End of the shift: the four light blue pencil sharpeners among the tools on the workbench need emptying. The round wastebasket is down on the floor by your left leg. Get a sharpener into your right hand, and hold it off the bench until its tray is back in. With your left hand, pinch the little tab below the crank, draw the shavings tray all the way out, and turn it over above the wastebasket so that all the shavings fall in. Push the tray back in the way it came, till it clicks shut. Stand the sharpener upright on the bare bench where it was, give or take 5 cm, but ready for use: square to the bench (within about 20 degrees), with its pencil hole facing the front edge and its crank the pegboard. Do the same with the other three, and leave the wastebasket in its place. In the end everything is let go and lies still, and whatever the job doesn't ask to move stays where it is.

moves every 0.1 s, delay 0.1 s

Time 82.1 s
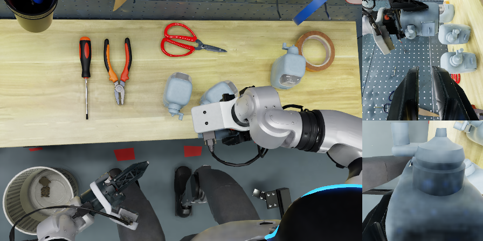C578 R557686266488598486496514599060e596633255 L519681247580500559500600500014e481644197

R522505498494523500490 L497502500
R523506500495523499490 L498502500
R524506500495523498490 L497502500
R525507502496523496490 L497502500
R525506504497523495490 L498501500
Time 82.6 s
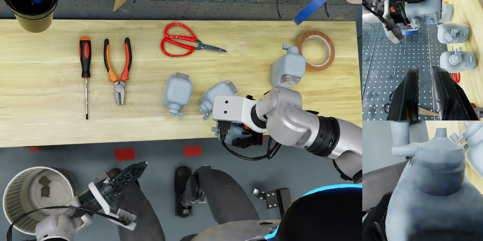C578 R564689265483597482525521595060e602637250 L518682246580501560500600499014e481644198

R526507506497524494490
R527508507497524494490
R527508509496524494490
R528508510496524494490
R528508511496524494490
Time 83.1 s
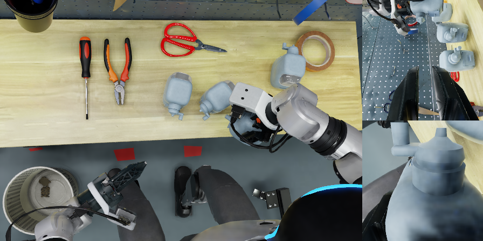C578 R573692268483597484555523580060e604640248 L518682246580501560499600499014e480644198

R528509510496524494490
R527508510496524494490
R527508511495524494490
R525506512498524493490
R524506513500523491490
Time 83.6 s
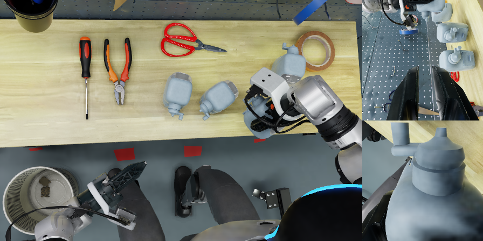C578 R584696274486598486582520554060e603640248 L518682246580501560499600499014e480644198

R517512509502521492490
R516518508504521490490
R513522505504518491490
R514520504503515492490
R513518503503511493490
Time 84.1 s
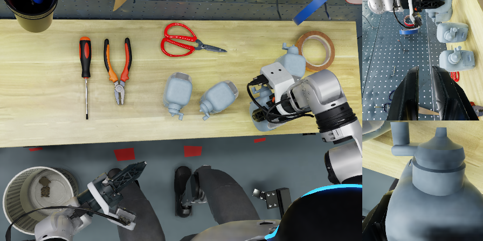C578 R587704277492599494595510531060e600643247 L518682246580501560499600499014e480644198

R513515503503508494490
R512512502502506495490
R510507501501503495490
R509507499500504495490
R509508498500505496490
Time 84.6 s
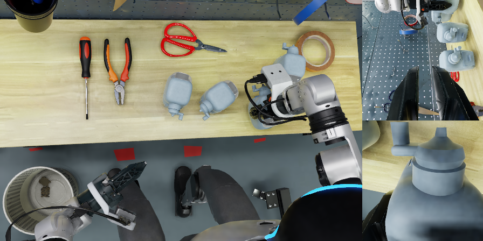C578 R588708278495600498597506524060e598645246 L518682246580501560499600499014e480644198

R509509498500506496490e501500500
R509509499501506495490e502499500
R506508498500505497490
R505504499500502497490
R506502497
